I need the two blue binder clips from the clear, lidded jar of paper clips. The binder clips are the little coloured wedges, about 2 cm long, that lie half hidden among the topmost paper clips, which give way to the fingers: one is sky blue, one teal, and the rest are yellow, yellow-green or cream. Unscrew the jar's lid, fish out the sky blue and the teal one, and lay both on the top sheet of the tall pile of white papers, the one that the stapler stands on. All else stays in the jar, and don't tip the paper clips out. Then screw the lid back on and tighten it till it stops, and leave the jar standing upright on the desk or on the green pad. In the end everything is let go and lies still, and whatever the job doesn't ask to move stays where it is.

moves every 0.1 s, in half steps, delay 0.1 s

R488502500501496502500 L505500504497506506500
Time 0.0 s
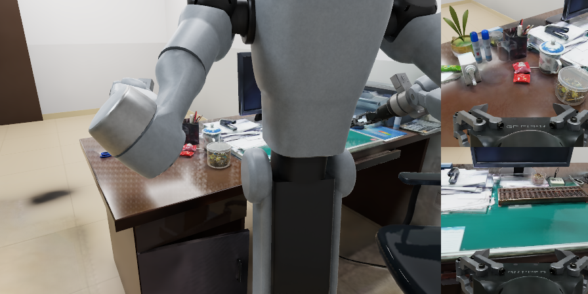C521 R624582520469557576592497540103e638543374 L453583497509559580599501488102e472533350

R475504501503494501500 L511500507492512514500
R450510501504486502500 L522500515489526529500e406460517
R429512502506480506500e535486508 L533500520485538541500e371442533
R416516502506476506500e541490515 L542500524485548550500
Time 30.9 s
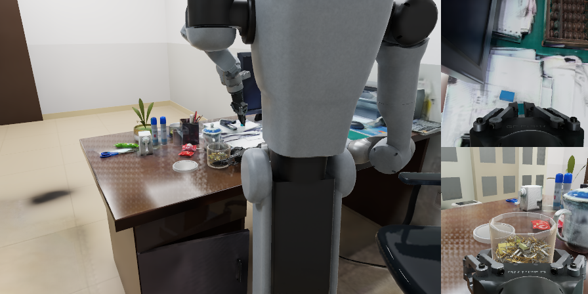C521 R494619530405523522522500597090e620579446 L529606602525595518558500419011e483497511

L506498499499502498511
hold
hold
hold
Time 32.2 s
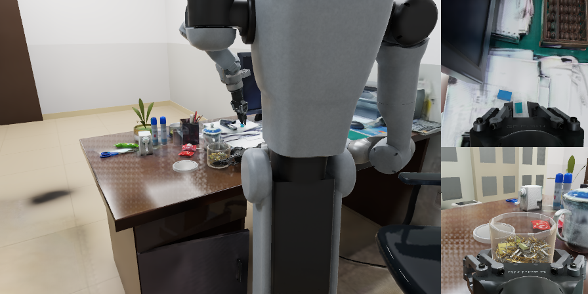C521 R494619530405523522522500597090e620579446 L529603600525595517557500418023e480493510

L470420464499508503500e456408484
L465426447498514504500e459402477
L445450425495518507540
L435470411495518507540
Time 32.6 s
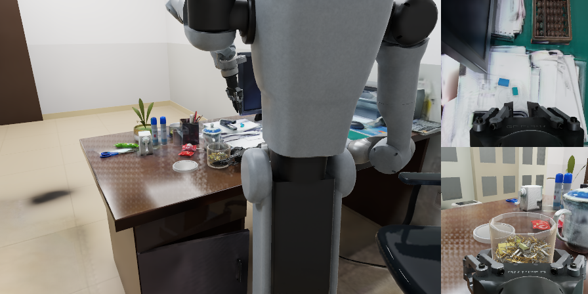C521 R494619530405523522522500597090e620579446 L521587593524596516552501415028e471477507

L435492399493520508540
L436502396493522508540e455436459
L434508393495524507537e462436457
L426506395495522507525
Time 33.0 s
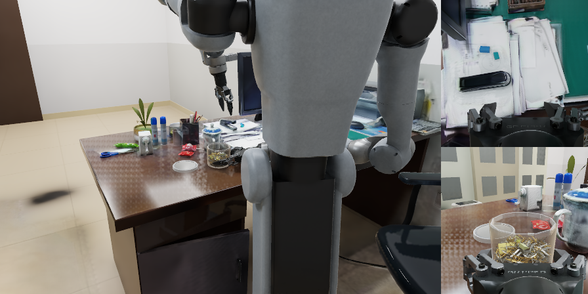C521 R494619530405523522522500597090e620579446 L507585575520597510539501408084e459464498

L426506395495520507510
L432506394495520507500
L433504396496522509500e464456449
L433504396496522509500e467458447
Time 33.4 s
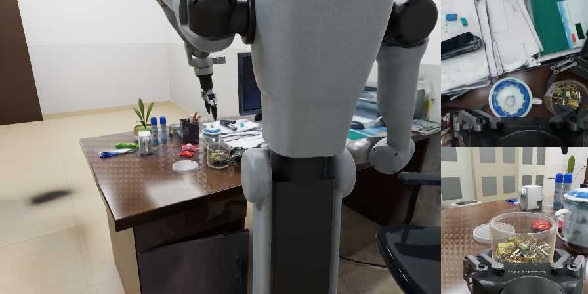C521 R494619530405523522522500597090e620579446 L491586555515599505525501403101e449455488

L433510400498520508500
L434516402497520506500
L443536408497520506500
L447554420498520508500
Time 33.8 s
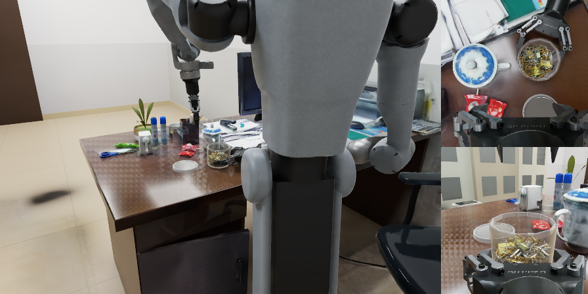C521 R494619530405523522522500597090e620579446 L477589536509600502510501400101e442450479

L457580430498520508500
L467596443498520508500
L477602456497518506500
L486596471499516505500e498564536
